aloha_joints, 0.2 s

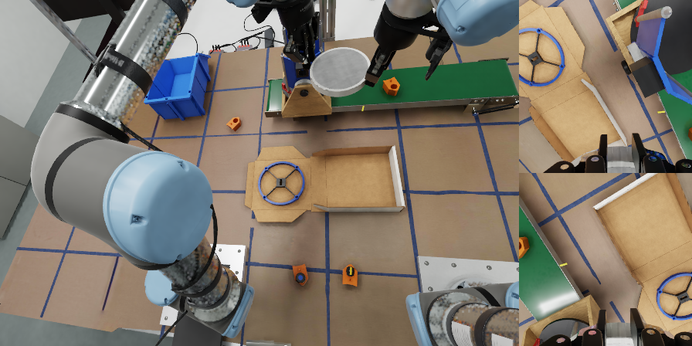R joints 102 -93 91 -95 -84 130, 461 -108 360, 8 15 -98, -90 44 0, 24. L joints -106 -106 -69 -97 80 280, 533 38 359, -8 -15 -98, 90 -43 -1, 25. Camera -2 2 859, 40 24 -89, 9 -97 -22
[-1.858, -1.858, -1.204, -1.684, 1.403, 4.886, 0.28, 1.783, -1.621, 1.582, -1.661, -1.458, 2.270, 0.27]

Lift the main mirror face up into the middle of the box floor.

[-1.893, -1.842, -1.251, -1.651, 1.413, 4.895, 0.28, 1.788, -1.666, 1.652, -1.689, -1.468, 2.308, 0.27]
